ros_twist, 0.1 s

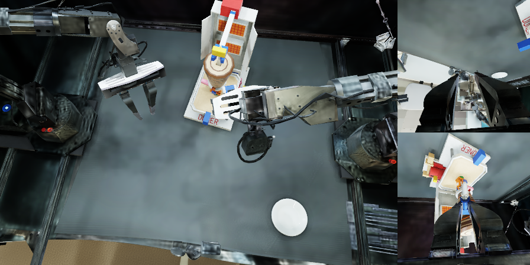R 35 -38 207, 48 23 -85, -32 94 7, 7. L -16 174 182, -46 -23 -86, 56 -82 -8, 23. Camera -305 21 802, 38 2 -93, 9 -100 1

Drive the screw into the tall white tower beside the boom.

right_twist: {linear: {x: -0.076, y: 0.094, z: -0.030}, angular: {x: -0.24, y: -0.32, z: 0.51}}
right_gripper: {position: 0.000}
left_twist: {linear: {x: 0.011, y: -0.040, z: 0.014}, angular: {x: 0.23, y: 0.42, z: 0.56}}
left_gripper: {position: 0.023}
